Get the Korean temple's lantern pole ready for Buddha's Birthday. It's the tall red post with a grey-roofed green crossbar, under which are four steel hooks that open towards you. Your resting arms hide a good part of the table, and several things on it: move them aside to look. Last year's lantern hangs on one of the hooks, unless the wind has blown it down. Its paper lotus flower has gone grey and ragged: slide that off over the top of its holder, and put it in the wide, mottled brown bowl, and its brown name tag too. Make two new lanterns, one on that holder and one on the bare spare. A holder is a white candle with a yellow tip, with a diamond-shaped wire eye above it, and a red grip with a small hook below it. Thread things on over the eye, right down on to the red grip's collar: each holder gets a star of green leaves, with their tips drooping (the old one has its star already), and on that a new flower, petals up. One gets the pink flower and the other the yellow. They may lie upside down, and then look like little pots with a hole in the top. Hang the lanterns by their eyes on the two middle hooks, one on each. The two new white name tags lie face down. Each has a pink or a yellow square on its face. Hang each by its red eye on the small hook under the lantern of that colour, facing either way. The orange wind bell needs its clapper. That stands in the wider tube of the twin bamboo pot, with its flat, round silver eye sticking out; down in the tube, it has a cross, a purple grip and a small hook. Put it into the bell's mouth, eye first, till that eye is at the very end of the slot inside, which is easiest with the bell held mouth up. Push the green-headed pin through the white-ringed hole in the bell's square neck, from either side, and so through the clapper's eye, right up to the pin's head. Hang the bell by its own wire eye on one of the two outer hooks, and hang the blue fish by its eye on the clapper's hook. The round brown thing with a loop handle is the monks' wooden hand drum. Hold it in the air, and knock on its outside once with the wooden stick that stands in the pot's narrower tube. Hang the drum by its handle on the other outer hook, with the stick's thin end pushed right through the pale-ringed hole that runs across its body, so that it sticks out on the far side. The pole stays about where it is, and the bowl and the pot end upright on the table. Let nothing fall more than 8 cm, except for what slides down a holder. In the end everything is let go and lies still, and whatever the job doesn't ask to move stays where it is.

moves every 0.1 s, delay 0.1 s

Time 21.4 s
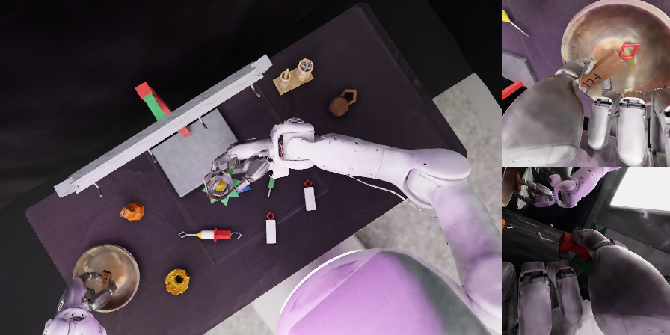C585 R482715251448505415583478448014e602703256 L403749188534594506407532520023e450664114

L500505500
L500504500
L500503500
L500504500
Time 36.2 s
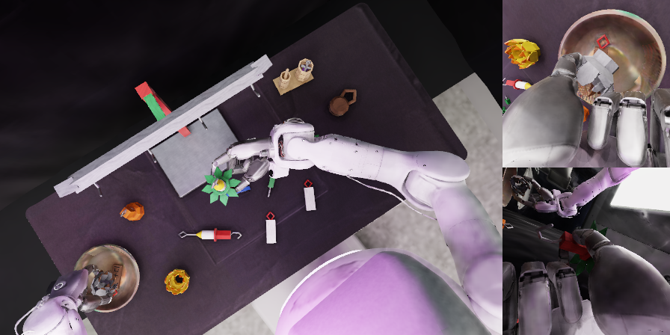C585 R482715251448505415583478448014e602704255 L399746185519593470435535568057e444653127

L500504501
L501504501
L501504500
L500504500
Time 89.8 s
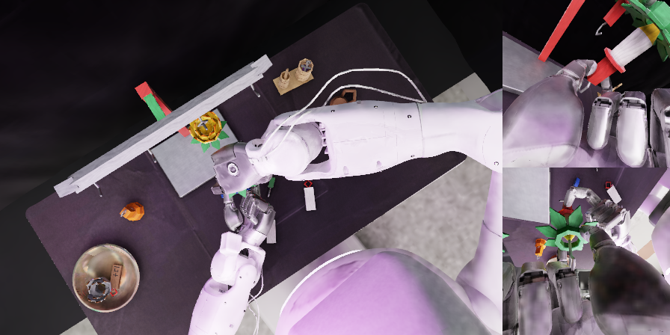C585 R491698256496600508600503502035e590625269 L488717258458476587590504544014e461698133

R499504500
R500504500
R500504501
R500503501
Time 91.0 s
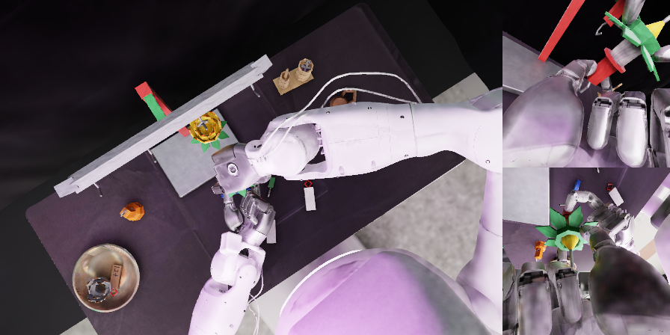C585 R491702256496600508600503502035e589626270 L488717258458476587590504544014e461698133

hold
hold
hold
hold
R500500500499500499525
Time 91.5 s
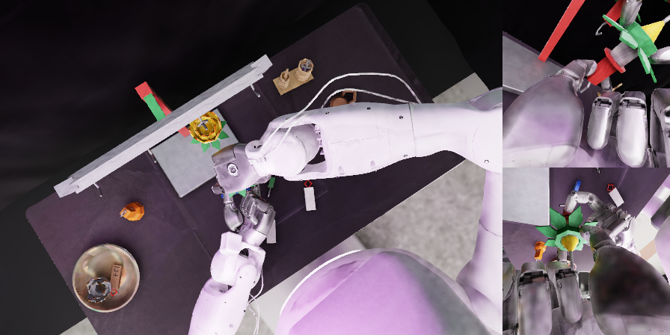C585 R491702256496600508600503502035e589627270 L488717258458476587590504544014e461698133

R500500500499500499525
R500500499500500500514
hold
hold
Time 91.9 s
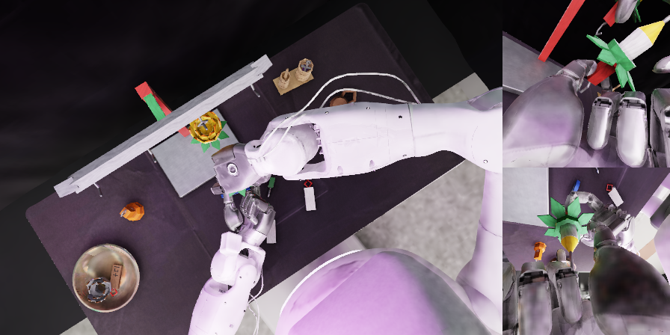C585 R491703256497600508600503502054e589626270 L488717258458476587590504544014e461698133

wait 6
R500491504
R500483508
R501479510
R501477511
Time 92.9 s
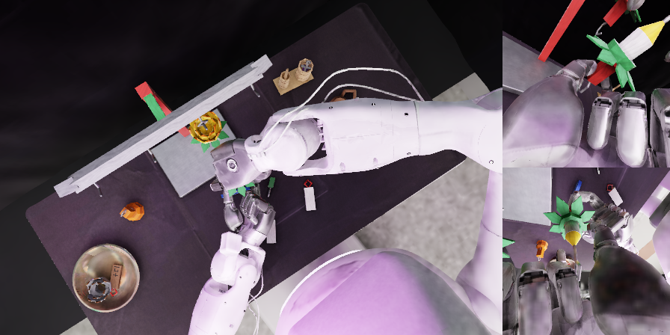C585 R491696259497600508600503502054e590625269 L488717258458476588590504544014e461698133

R500485506500500500527
R500494501500500500527
R501499499499500499511
hold
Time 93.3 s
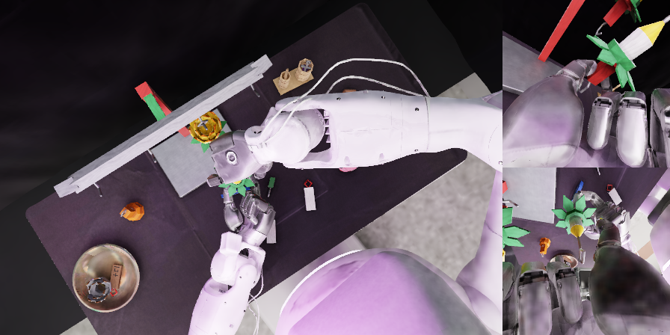C585 R491692261497600508600503502080e591623269 L488717258458476588590504544014e461698133

hold
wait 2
R500498500499501501500e502500500
R502494499494506502500e508501502
R504488499488511503500e516503503
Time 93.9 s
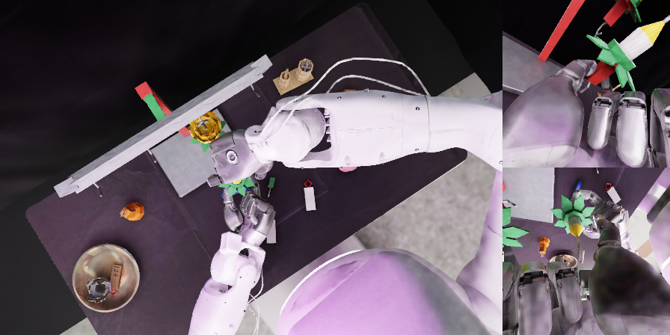C585 R491691260496600503600504498080e594624269 L488717258458476587590504544014e461698133

R507482499484515503500e522504504
R509478500480518503500e527505503
R511476500478520504500e530506503
R513474500477520503500e532507501
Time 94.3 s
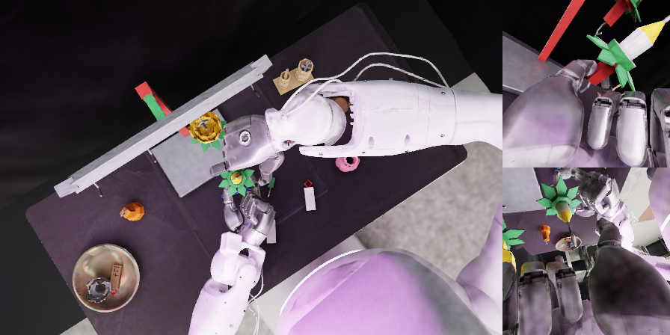C585 R495682259488596475595504470080e604626270 L488717258458476588590504544014e461698133

R515474501476518502500e531508500
R516475501476517501500e530509499
R515477500478514500500e527509498
R514481499482511500500e523508497
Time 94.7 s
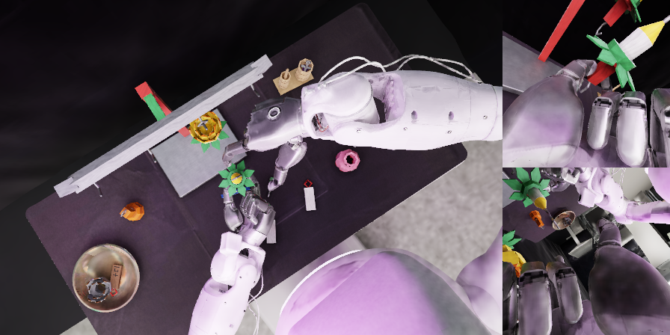C585 R502671259477581447585490448080e616629270 L488717258458476588590504544014e461698133

R511486500487508500500e518506497
R506492500493504501500e510504498
R502497500e504501499
hold
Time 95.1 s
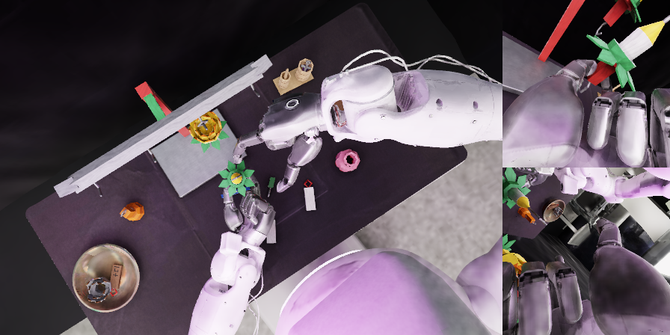C585 R505667259472574439581484444080e621631270 L488717258458476588590504544014e461698133

hold
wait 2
R501501500499500499500e500500500
R501503499496501499500e501502500
R502505499493502499500e502504501
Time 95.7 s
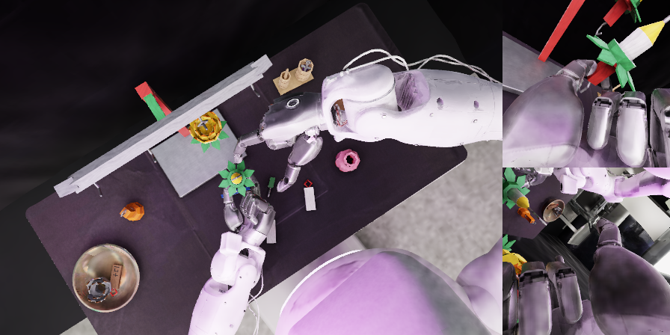C585 R505667258472572437580481444080e622632270 L488717258458476587590504544014e461698133

R503508499490504498500e503506501
R504510498487505497500e504508501
R505511498484505497500e505510501
R506513498482506496500e506512501
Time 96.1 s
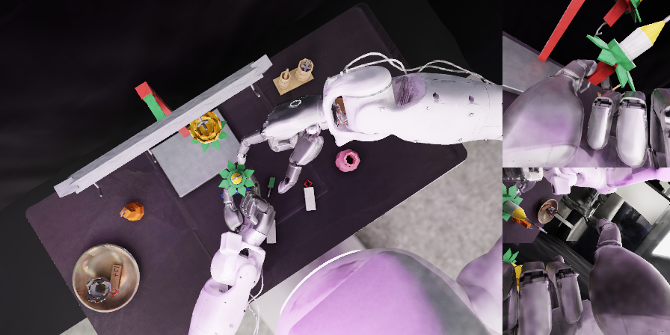C585 R506671258470559425576467444080e623635270 L488717258458476588590504544014e461698133

R507515498479507495500e507513501
R508516498477508495500e507514501
R509516499475509494500e508515500
R509517500473509494500e509515499
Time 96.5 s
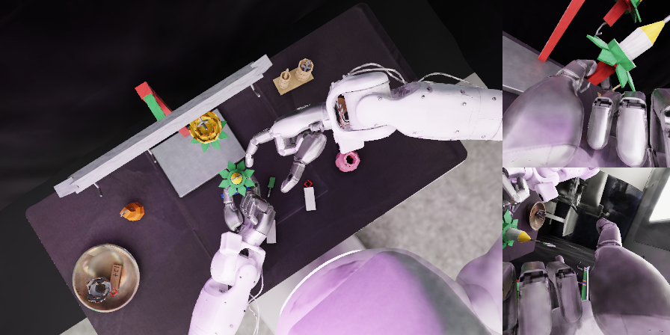C585 R510677257464533413565442451080e627641270 L488717258458476588590504544014e461698133

R510519501472510493500e509516499
R511519502470511492500e511516498
R511520503469511493500e511516497
R512522504468512493500e512516496
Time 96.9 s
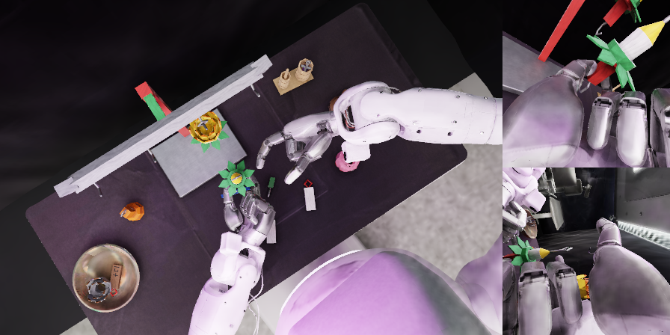C585 R514685258451496413551418475080e631648269 L488717258458476588590504544014e461698133

R514522505467512492500e513515494
R515523507467513491500e514515493
R517525508466513492500e514514492
R518527508466514493500e513513492
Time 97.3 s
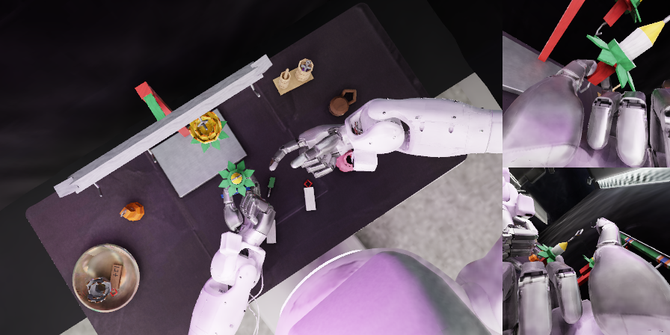C585 R520695261432463436539409512080e637654267 L488717258458476588590504544014e461698133

R519528508467514492500e514511491
R521529509467514492500e514510490
R523530509467515493500e514509490
R525531509468515494500e513508490
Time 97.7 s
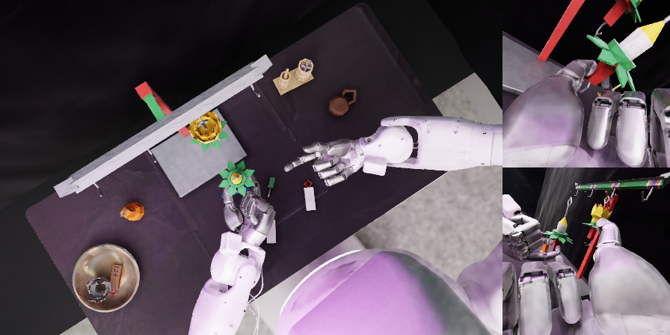C585 R529707266417449478536421549080e643659263 L488717258458476588590504544014e461698133

R526532508470515494500e513507489
R527531506471515495500e513506489
R529531505472516495500e512504489
R529531504474516495500e511502490
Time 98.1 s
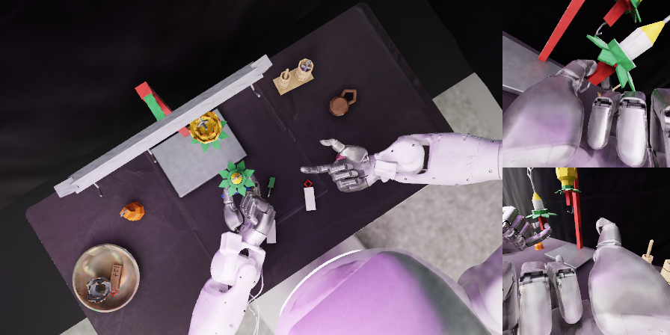C585 R541721270413456522545445570080e648661258 L488717258458476588590504544014e461698133

R529530503476515496500e510502490
R530528502478514496500e510501490
R529525500480514496500e509500491
R527523499482513497500e508500492
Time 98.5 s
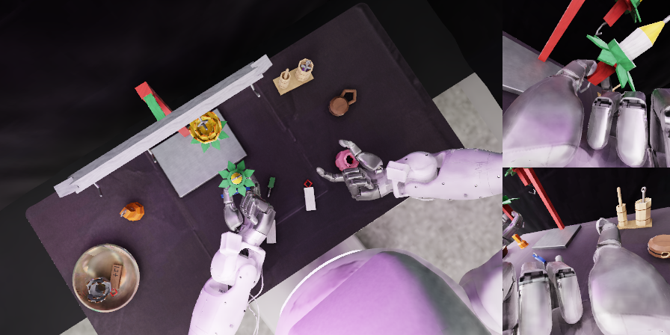C585 R554734271419475554559467574080e653662254 L488717258458476588590504544014e461698133

R525521499485512497500e507500493
R523518498487510497500e506499494
R520515497489509498500e505499495
R516511498492507499500e504499496
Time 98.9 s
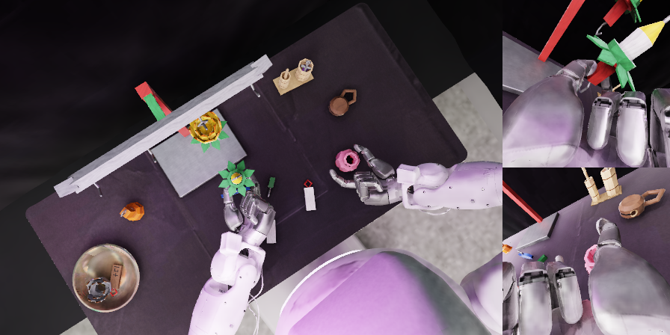C585 R564742271429491570570479568080e655661251 L488717258458476588590504544014e461698133

R511508498494505499500e503499497
R506504499497503499500e501499498
R502501500e500500499
hold
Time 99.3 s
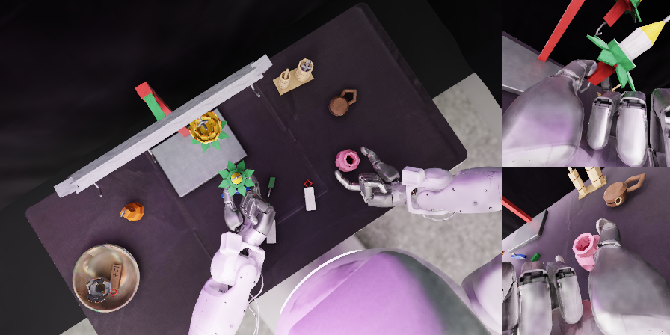C585 R567745270432496574573482566080e656661251 L488717258458476588590504544014e461698133

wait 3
R502499497501505501500
R504498495502509502500
R503498495502508502500
R502499496501510502500
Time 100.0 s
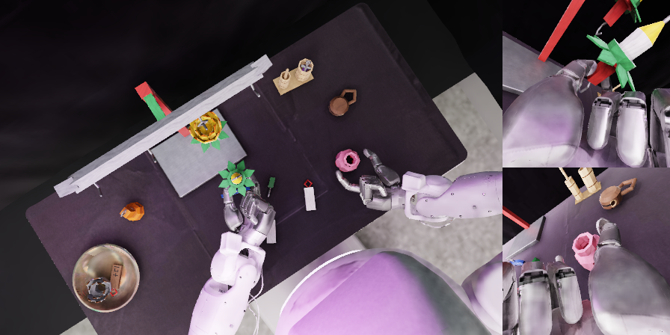C585 R569744269442492581581483556080e654663252 L488717258458476588590504544014e461698133

R502500496501512501500
R501500496500507500500
R500501497499504500500
R500502498499506500500
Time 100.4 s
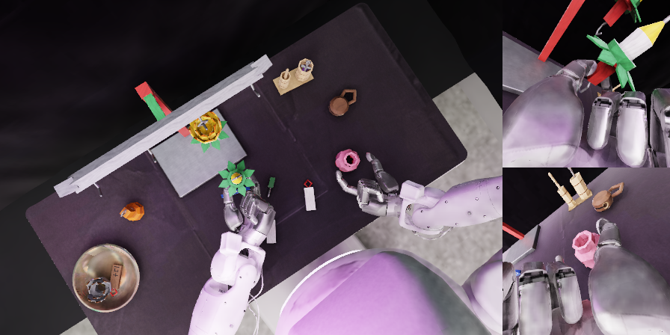C585 R569744268451492587587483547080e652665254 L488717258458476588590504544014e461698133

R499503497499506500500
R499503497499505500500
R500502498499504499500
R500502498500504499500
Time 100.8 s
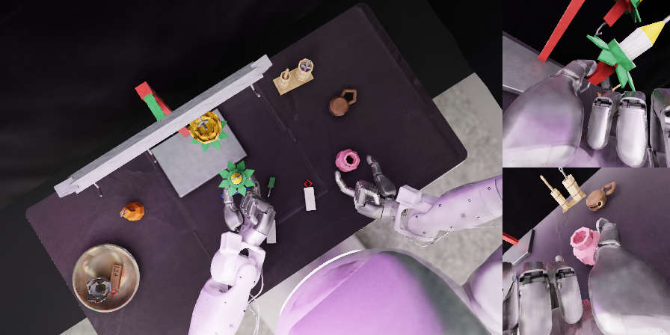C585 R569745267458494591590483540080e649668256 L488717258458476588590504544014e461698133

R499502498500504500500
R499502498499503500500
R500503498499504500500
R500503498499504500500
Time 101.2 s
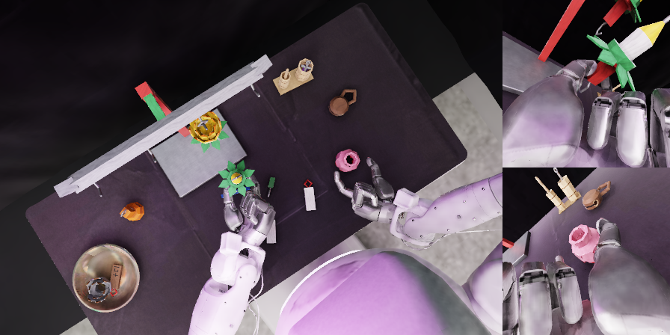C585 R569746266464494593592483535080e648670257 L488717258458476588590504544014e461698133

R499502497499503500500e501507497
R499502498499504499500e502507496
R501503498499503499500
hold
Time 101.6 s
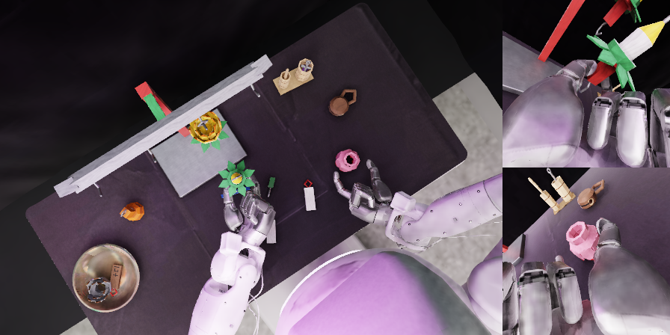C585 R569747265469496595594483530080e647672257 L488717258458476588590504544014e461698133

hold
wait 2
R499501504
R498502507
R497502507500501500500
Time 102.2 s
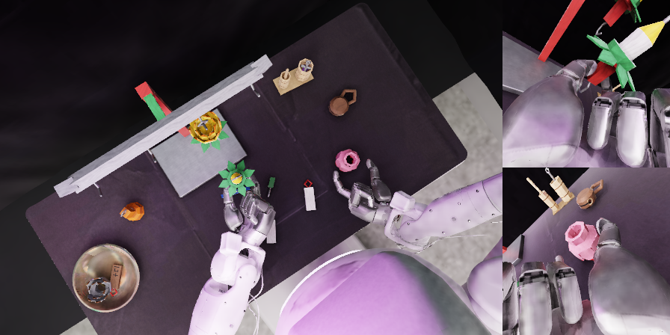C585 R569748267469496595594483530080e647672257 L488717258458476588590504544014e461698133

R498502506
R499502505
R499503504
R499503504
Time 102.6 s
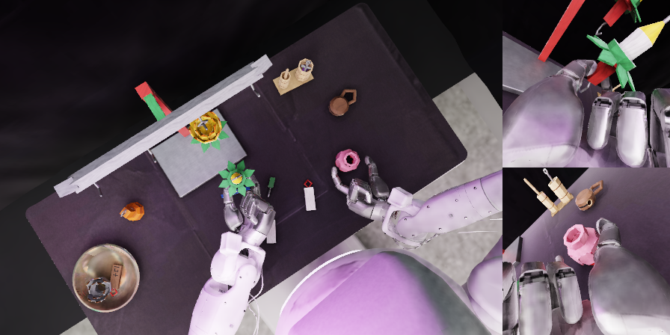C585 R568749269470496595594483529080e646673257 L488717258458476588590504544014e461698133

R499504503e503504496
R499504502e504505495
R501504502
R500502502
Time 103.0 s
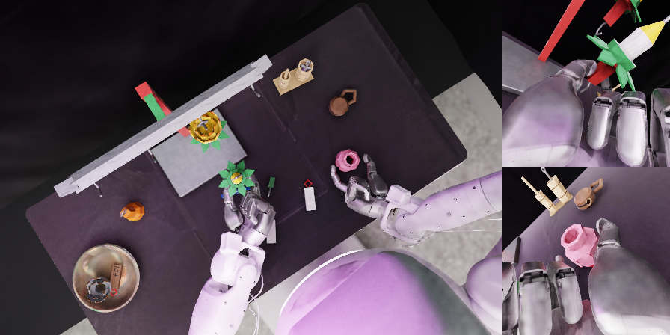C585 R568750270470496595594483529080e647674256 L488717258458476588590504544014e461698133

R500502501
R500503501
R500503502
R500503502
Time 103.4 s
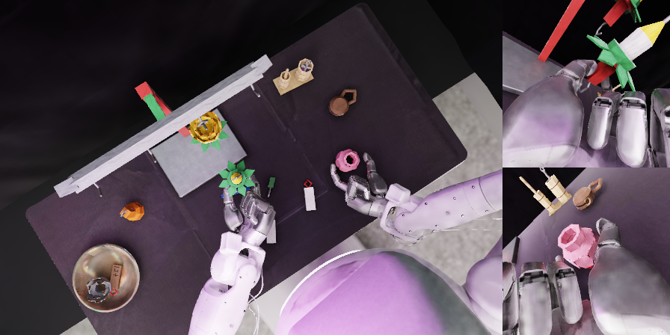C585 R568751271470496595594483529080e646675256 L488717258458476588590504544014e461698133

R500503501
R500503501
R500503501
R499503500500500500485e503505496
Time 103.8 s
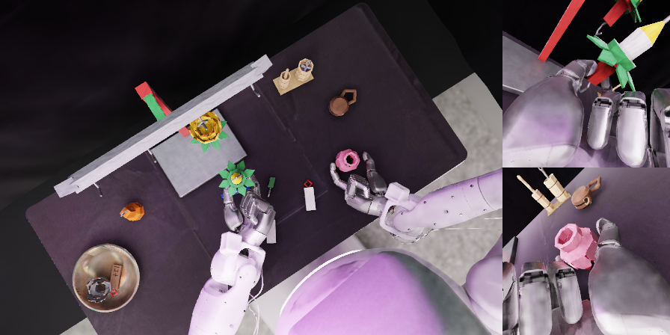C585 R568753272470496595594483529080e646675256 L488717258458476588590504544014e461698133

R499504500500500500485e503505495
R501504500500500500495
R500501499500500500472
R500500500500500500472
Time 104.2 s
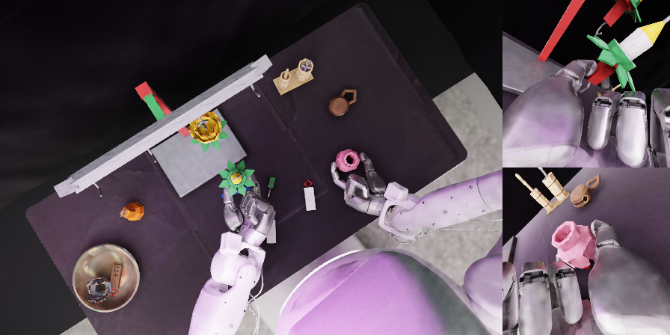C585 R568754272470496595594483529057e647676255 L488717258458476588590504544014e461698133

R500500500500500500483
R500500500500500500483
R500500500500500500483
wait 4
R500491500
R500482500
R500480500
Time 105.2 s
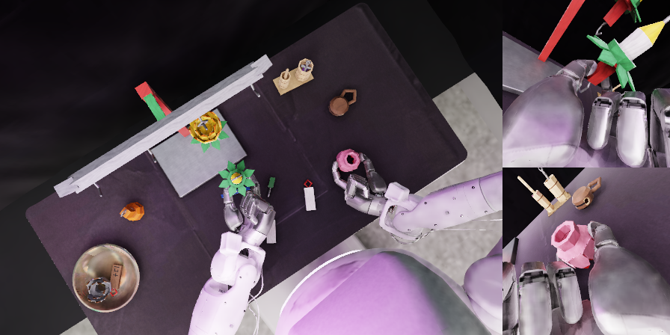C585 R568750272470496595594483529057e648674255 L488717258458476588590504544014e461698133

R500481500
R500489500
R500498500
R500500500
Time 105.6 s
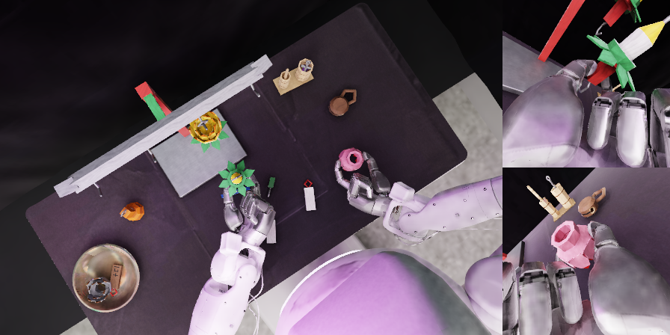C585 R568745272470496595594483529057e651671254 L488717258458476588590504544014e461698133

hold
R499499500e500500500
R496497500501498500490e500500500
R492495500503496501490e499500501
R488492499505494502490e498501501
R484489498506493502490e499501501
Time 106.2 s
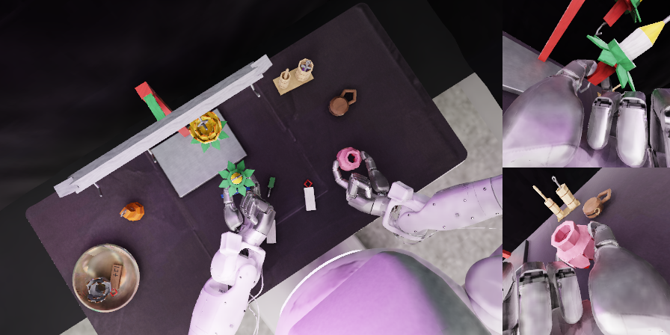C585 R565743272465491593593483533057e650671254 L488717258458476588590504544014e461698133

R481487499507492502490e498501501
R479485498508490502490e498501502
R477483497509489502490e498501502
R475482495511488502490e497502502
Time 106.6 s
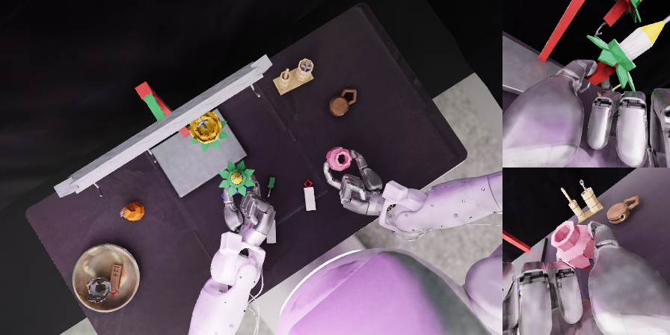C585 R554735270450476584587481546057e649671255 L488717258458476588590504544014e461698133

R474480494513487501490e497502502
R474479493515487501490e497502502
R475478491517487501490e496502503
R475478490518486501490e496502503
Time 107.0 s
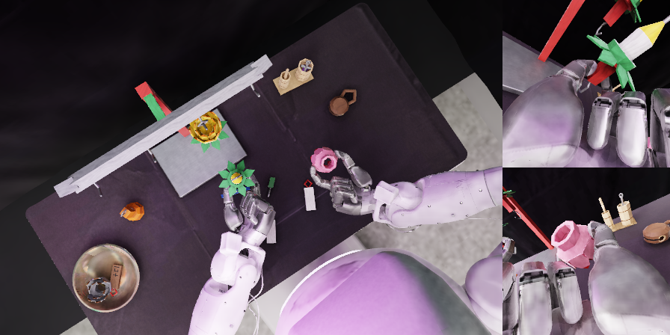C585 R544727267437460567578471556057e648672256 L488717258458476588590504544014e461698133

R476478490519486500490e496502503
R477479489521488500490e496502503
R478479489524488500490e495503503
R480480488525489499490e495502503
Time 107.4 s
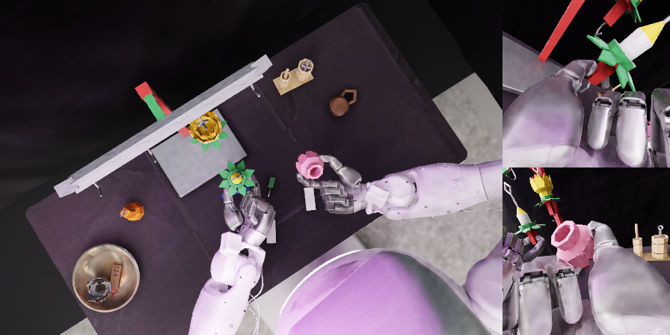C585 R534717262427442536566452558057e646673257 L488717258458476588590504544014e461698133

R481481490526490500490e495502504
R482482491527491500490e495502504
R483483492529493500490e495502503
R484483493530494501490e495502503
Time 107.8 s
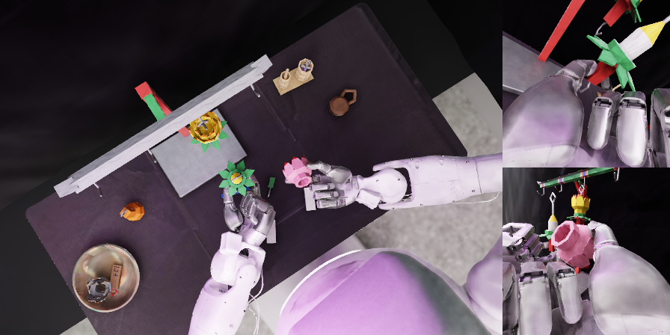C585 R526708257424435499559431541057e644674259 L488717258458476588590504544014e461698133

R485484495530496501490e495501503
R486485497531497502490e495501503
R487484499531498503490e495501503
R488484500531500503490e495501503
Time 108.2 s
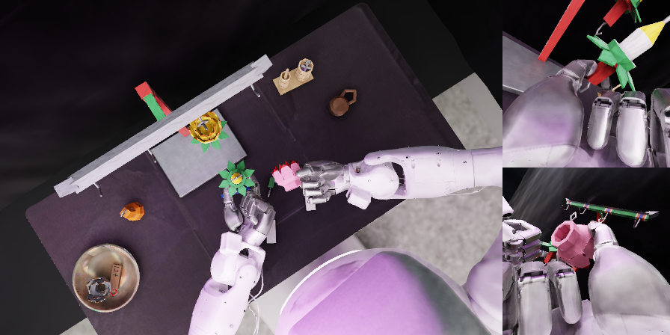C585 R519701255427441464560421508057e642675260 L488717258458476588590504544014e461698133

R489484501531501504490e495501503
R489483503531501505490e495501503
R490482504531502506490e495501503
R491482504530502507490e495501503
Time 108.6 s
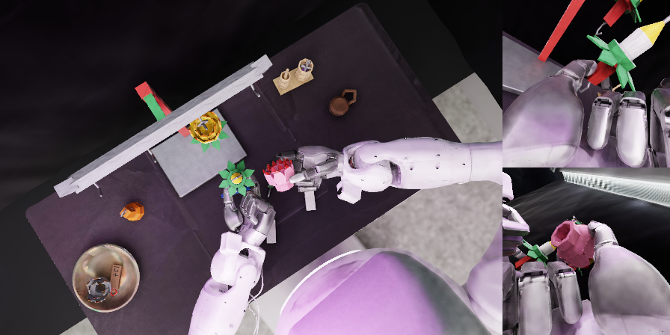C585 R515694256430459441566431469057e639675261 L488717258458476588590504544014e461698133

R491481504528502507490e495501503
R492481503527503507490e496501503
R493481503527503508490e496500502
R494482503525503508490e496500503
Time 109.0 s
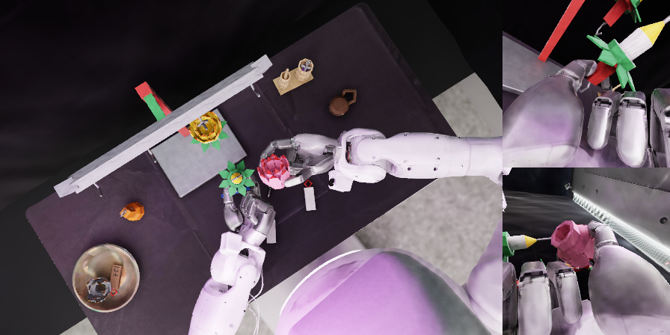C585 R511686257431479430571459443057e638675262 L488717258458476588590504544014e461698133

R495483502523503508490e496500502
R496483502522503508490e497501502
R497484501520503508490e497501502
R497486500518502507490e497500502
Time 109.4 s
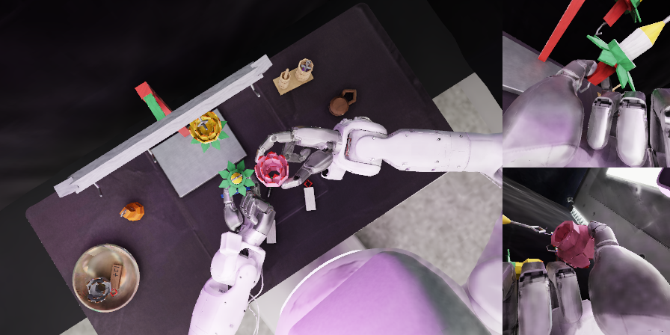C585 R509679258430495429571489430057e636676263 L488717258458476588590504544014e461698133

R498487500516502506490e497500502
R499489500514502506490e498500501
R499491500512501505490e498500501
R499493500509501504490e498500501
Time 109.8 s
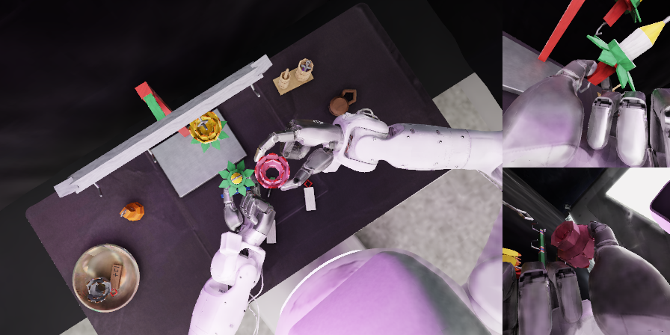C585 R509674258428504431569511429057e635676264 L488717258458476588590504544014e461698133

R499495500506501503490e499500501
R499497500504500501490e499500500
Re500500500
hold
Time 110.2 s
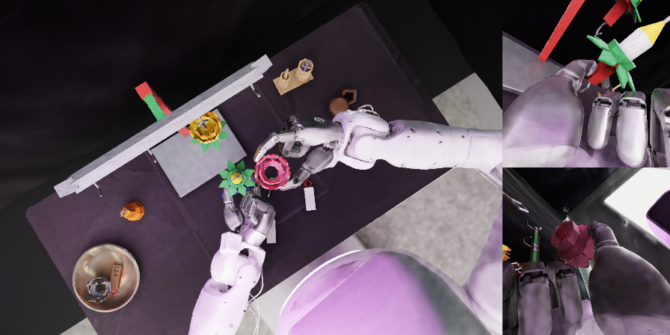C585 R508673258428506431569517429057e634676264 L488717258458476588590504544014e461698134

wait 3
L513497503501507499490e498498505
L541491508501521496490e492493515
L558486506500530494490e488489522
L545488501500523496490e491490517
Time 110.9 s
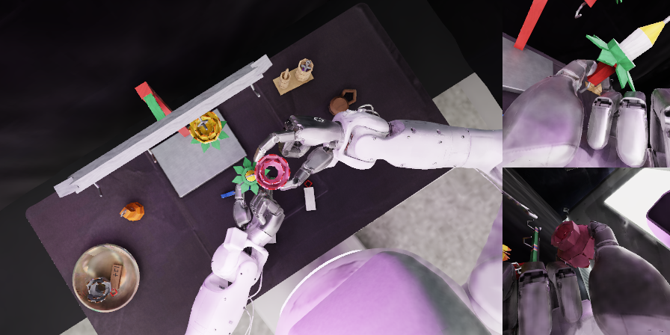C585 R508673258428506431569517429057e634676264 L504714260483477596598499518014e459696137

L518495500500509499490e496496507
L503499500
hold
hold
